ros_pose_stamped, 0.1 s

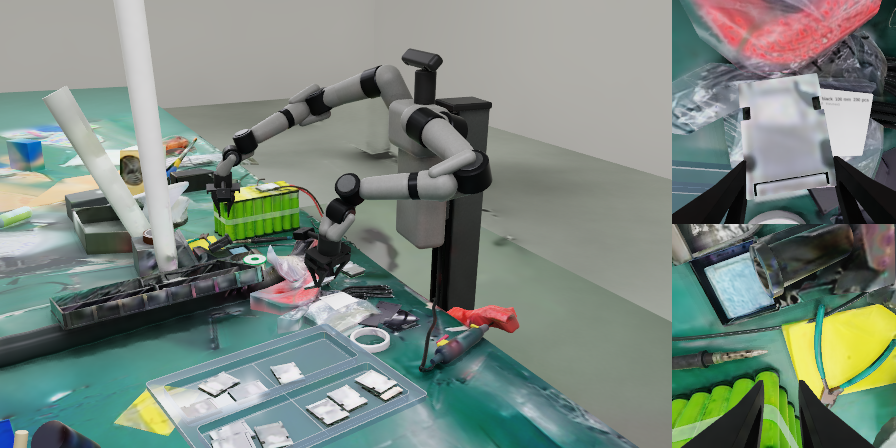R 521 -297 130, 3 -2 -100, 99 -14 3, 22. L 360 237 114, 2 -25 -97, -89 -45 10, 54. Camera 839 1715 828, -31 -89 -34, -95 32 0
right_pose: {position: {x: 0.5209, y: -0.2965, z: 0.1301}, orientation: {x: 0.755, y: 0.655, z: 0.003, w: 0.016}}
right_gripper: {position: 0.0218}
left_pose: {position: {x: 0.3597, y: 0.2369, z: 0.1142}, orientation: {x: 0.848, y: -0.514, z: 0.072, w: 0.104}}
left_gripper: {position: 0.0537}

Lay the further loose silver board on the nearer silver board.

right_pose: {position: {x: 0.5210, y: -0.2966, z: 0.1301}, orientation: {x: 0.755, y: 0.656, z: 0.004, w: 0.016}}
right_gripper: {position: 0.0234}
left_pose: {position: {x: 0.3058, y: 0.2163, z: 0.1056}, orientation: {x: 0.809, y: -0.565, z: 0.098, w: 0.128}}
left_gripper: {position: 0.0414}
